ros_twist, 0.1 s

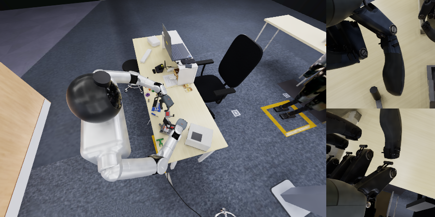R 446 -44 82, -7 13 -99, 71 70 5, 30, tips 22 90 50, 6 147 131, -22 87 78, -43 102 82, -63 120 75. L 387 106 156, -32 -18 -93, -53 85 2, 24, tips 20 -60 63, 14 -133 135, -18 -101 59, -38 -117 63, -56 -130 67. Camera 177 -462 1081, 19 52 -83, 94 -34 0

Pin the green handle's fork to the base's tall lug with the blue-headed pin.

right_twist: {linear: {x: -0.049, y: -0.016, z: 0.035}, angular: {x: 0.07, y: 0.12, z: -0.13}}
right_gripper: {position: 0.038}
right_thumb: {thumb_x: 0.000, thumb_y: 0.000, thumb_z: 0.000}
right_index: {index_x: 0.000, index_y: 0.000, index_z: 0.000}
right_middle: {middle_x: 0.000, middle_y: 0.000, middle_z: 0.000}
right_ring: {ring_x: 0.000, ring_y: 0.000, ring_z: 0.000}
right_little: {little_x: 0.000, little_y: 0.000, little_z: 0.000}
left_twist: {linear: {x: -0.016, y: 0.011, z: -0.020}, angular: {x: -0.03, y: 0.06, z: 0.24}}
left_gripper: {position: 0.030}
left_thumb: {thumb_x: 0.000, thumb_y: 0.000, thumb_z: 0.000}
left_index: {index_x: 0.000, index_y: 0.000, index_z: 0.000}
left_middle: {middle_x: 0.000, middle_y: 0.000, middle_z: 0.000}
left_ring: {ring_x: 0.000, ring_y: 0.000, ring_z: 0.000}
left_little: {little_x: 0.000, little_y: 0.000, little_z: 0.000}
